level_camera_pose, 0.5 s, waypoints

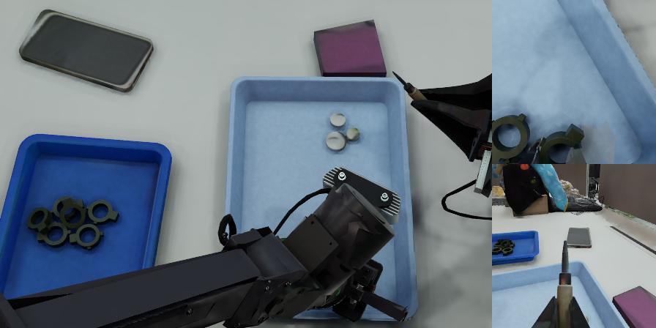R 158 738 452, -94 0 34, 34 2 94, 10. L 75 837 304, 30 88 37, 85 -7 -52, 26. Camera 860, -3 89 46, 100 3 0
R539685363406500534534502594010 L519709326530588537585493448026

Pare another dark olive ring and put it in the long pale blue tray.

R539685362405501532532503595000 L520710327531587539585493448000
